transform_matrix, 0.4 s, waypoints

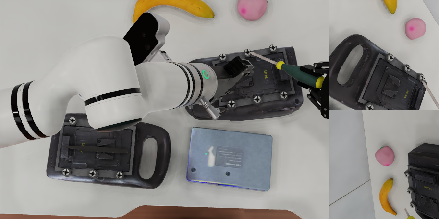R 356 -178 220, 61 51 -60, -72 4 -69, 19. L 364 -68 187, 33 -49 -81, 49 -64 59, 41. Camera 139 9 800, 27 7 -96, 2 -100 -7
right matrix: 0.331 -0.720 0.610 0.356 -0.857 0.041 0.513 -0.178 -0.395 -0.693 -0.603 0.220; gripper: 0.019
left matrix: 0.806 0.491 0.331 0.364 0.592 -0.642 -0.488 -0.068 -0.026 0.589 -0.808 0.187; gripper: 0.041

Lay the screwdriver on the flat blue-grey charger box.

right matrix: 0.444 -0.581 0.682 0.341 -0.746 0.183 0.641 -0.179 -0.497 -0.793 -0.352 0.200; gripper: 0.000
left matrix: 0.696 0.670 0.259 0.352 0.664 -0.463 -0.587 -0.116 -0.273 0.580 -0.768 0.216; gripper: 0.040
